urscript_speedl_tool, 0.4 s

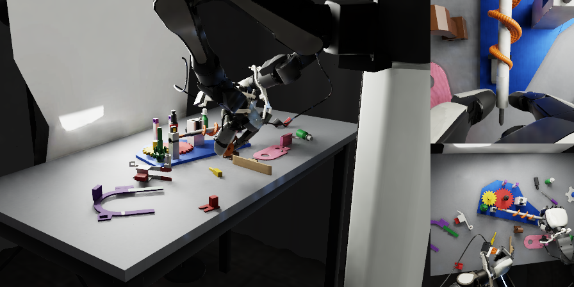R 70 426 1502, -20 97 -16, -63 0 77, 13, tips -14 -90 78, -13 -52 83, -23 -74 14, -41 -74 7, -58 -73 -5. L 30 409 1221, -29 95 13, 65 10 75, 36, tips 12 -102 79, 13 -41 79, 18 -72 14, 35 -73 4, 53 -71 -3. Camera 492, 0 31 95, 100 0 0

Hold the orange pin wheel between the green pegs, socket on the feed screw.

speedl(in_tool([0.000, 0.002, 0.000, -0.42, 0.00, -0.12]), a=5) # right
rq_move(255) # right
set_thumb([0.000, 0.000, 0.000]) # right
set_index([0.000, 0.000, 0.000]) # right
set_middle([0.000, 0.000, 0.000]) # right
set_ring([0.000, 0.000, 0.000]) # right
set_little([0.000, 0.000, 0.000]) # right
speedl(in_tool([0.107, -0.013, -0.003, 0.28, 0.00, -0.40]), a=5) # left
rq_move(255) # left
set_thumb([0.000, 0.000, 0.000]) # left
set_index([0.000, 0.000, 0.000]) # left
set_middle([0.000, 0.000, 0.000]) # left
set_ring([0.000, 0.000, 0.000]) # left
set_little([0.000, 0.000, 0.000]) # left
